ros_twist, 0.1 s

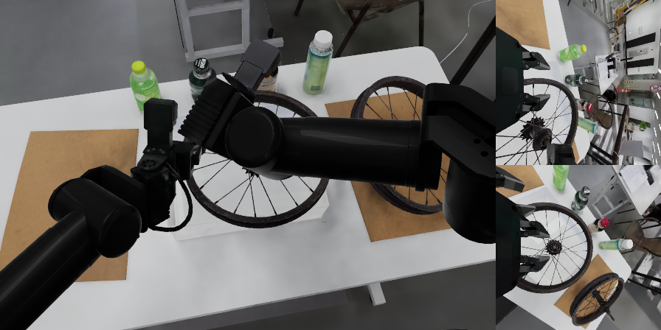R 556 -7 217, 34 -27 -90, -64 -77 0, 40. L 601 121 165, 80 -22 -56, -26 -97 1, 55. Camera 142 49 892, 46 -6 -88, -12 -99 0

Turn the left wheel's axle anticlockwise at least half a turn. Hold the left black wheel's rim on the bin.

right_twist: {linear: {x: 0.000, y: 0.000, z: 0.000}, angular: {x: 0.00, y: 0.00, z: 0.00}}
right_gripper: {position: 0.040}
left_twist: {linear: {x: 0.000, y: -0.004, z: 0.002}, angular: {x: 0.00, y: 0.00, z: 0.00}}
left_gripper: {position: 0.055}
